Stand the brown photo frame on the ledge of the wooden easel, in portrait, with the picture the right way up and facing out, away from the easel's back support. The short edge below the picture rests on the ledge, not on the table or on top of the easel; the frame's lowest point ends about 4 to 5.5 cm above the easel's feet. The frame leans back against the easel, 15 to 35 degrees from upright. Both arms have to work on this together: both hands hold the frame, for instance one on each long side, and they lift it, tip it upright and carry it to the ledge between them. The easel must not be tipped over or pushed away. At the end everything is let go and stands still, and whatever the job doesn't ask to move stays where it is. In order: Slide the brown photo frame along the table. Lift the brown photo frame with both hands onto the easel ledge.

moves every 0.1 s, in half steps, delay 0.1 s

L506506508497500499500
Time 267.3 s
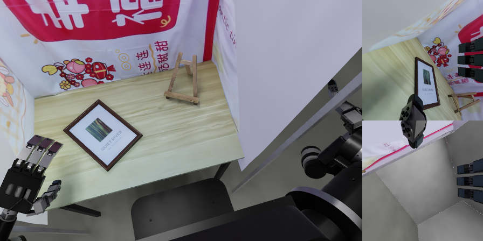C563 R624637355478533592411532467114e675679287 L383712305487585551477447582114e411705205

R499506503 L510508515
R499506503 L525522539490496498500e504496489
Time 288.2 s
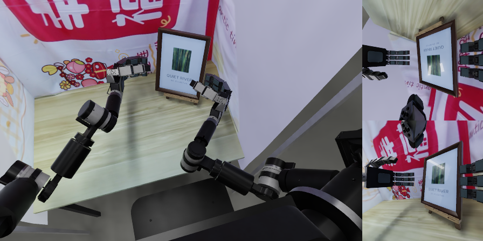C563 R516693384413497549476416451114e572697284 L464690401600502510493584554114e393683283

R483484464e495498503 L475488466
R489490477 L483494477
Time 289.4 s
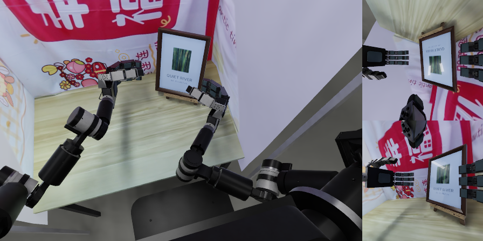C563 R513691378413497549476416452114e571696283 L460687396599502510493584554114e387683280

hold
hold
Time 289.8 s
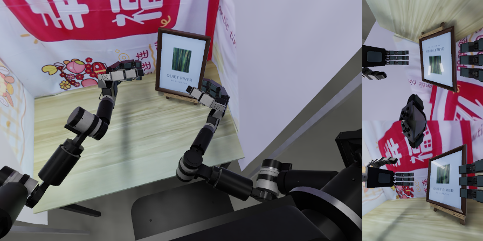C563 R513691378413497549476416452114e571696283 L460687396599502510493584554114e387683280

done
